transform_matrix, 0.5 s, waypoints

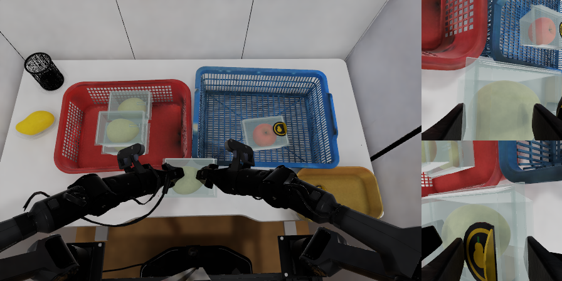R 178 -46 187, 31 59 -74, -7 -77 -64, 50. L 187 50 185, 38 -59 -72, 2 -77 64, 54. Camera -21 -21 902, 39 -4 -92, -3 -100 3
right matrix: 0.948 -0.070 0.309 0.178 -0.250 -0.765 0.593 -0.046 0.195 -0.640 -0.743 0.187; gripper: 0.050
left matrix: 0.927 0.015 0.376 0.187 0.251 -0.769 -0.588 0.050 0.280 0.639 -0.716 0.185; gripper: 0.054

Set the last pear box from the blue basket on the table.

right matrix: 0.932 -0.055 0.357 0.169 -0.274 -0.753 0.599 -0.026 0.236 -0.656 -0.717 0.127; gripper: 0.046
left matrix: 0.912 -0.023 0.409 0.173 0.252 -0.756 -0.604 0.062 0.323 0.654 -0.684 0.126; gripper: 0.050
